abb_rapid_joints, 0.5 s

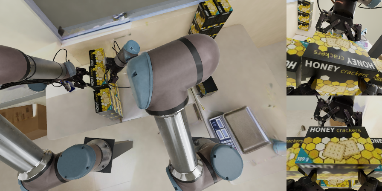R joints 118 -44 102 -158 -51 106, 468 264 364, -13 62 -77, 98 21 0, 88. L joints 115 -51 115 -126 -140 -75, 443 365 362, -1 -82 -57, -94 -19 28, 88. Camera 83 1 1175, 29 4 -96, -1 -100 -4
T_ROB_R: MoveAbsJ [118.0,-44.5,102.3,-157.7,-51.1,106.3], vmax, fine, tool0;
T_ROB_R: g_MoveTo 87.6;
T_ROB_L: MoveAbsJ [115.2,-50.7,115.1,-126.4,-140.4,-74.6], vmax, fine, tool0;
T_ROB_L: g_MoveTo 87.6;

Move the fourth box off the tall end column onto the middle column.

T_ROB_R: MoveAbsJ [118.4,-39.5,101.1,-161.6,-50.7,106.5], vmax, fine, tool0;
T_ROB_L: MoveAbsJ [114.7,-45.2,114.4,-131.1,-140.9,-74.8], vmax, fine, tool0;
